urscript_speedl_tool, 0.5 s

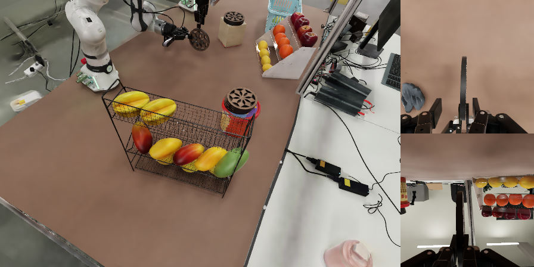R -10 729 1236, 91 0 -41, 41 1 91, 10. L 44 642 1222, 1 100 -3, -41 -2 -91, 49. Camera 871, 5 81 58, 100 -6 0

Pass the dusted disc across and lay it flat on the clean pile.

speedl(in_tool([0.000, 0.000, 0.000, 0.00, 0.00, 0.00]), a=5) # right
rq_move(254) # right
speedl(in_tool([0.000, 0.011, 0.000, 0.00, 0.00, 0.00]), a=5) # left
rq_move(107) # left
